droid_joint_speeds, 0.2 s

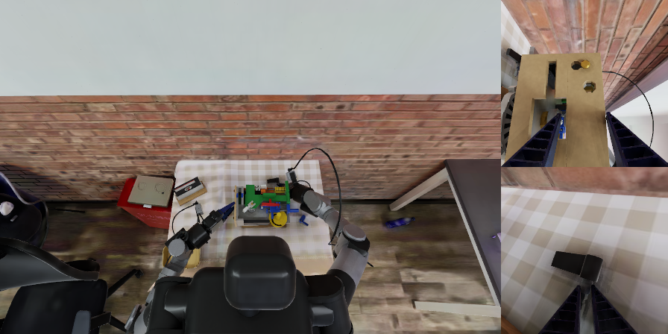R joints -50 -44 60 -57 65 -20 56, 551 -161 28, 59 51 -62, 43 -85 -29, 14. L joints 11 30 -13 -117 115 26 93, 371 69 230, 71 -70 0, 0 0 100, 52. Camera 25 -4 1296, 45 0 -89, -1 -100 0

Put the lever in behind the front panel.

[-0.01, 0.00, 0.00, 0.01, 0.00, 0.00, -0.01, 1.00, 0.00, 0.00, 0.00, 0.00, 0.00, 0.00, 0.00, 0.51]
